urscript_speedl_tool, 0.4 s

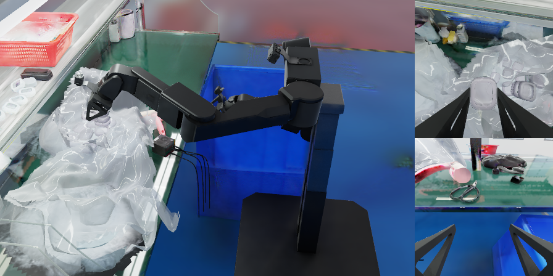R 2 1103 1809, -91 39 14, 14 -1 99, 99. L -380 814 1332, -60 80 1, -2 -2 100, 46. Camera 1107, 0 56 83, 100 0 0

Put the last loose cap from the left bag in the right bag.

speedl(in_tool([0.000, 0.000, 0.000, 0.00, 0.00, 0.00]), a=5) # right
rq_move(0) # right
speedl(in_tool([-0.012, 0.116, 0.011, -0.09, -0.10, 0.10]), a=5) # left
rq_move(146) # left
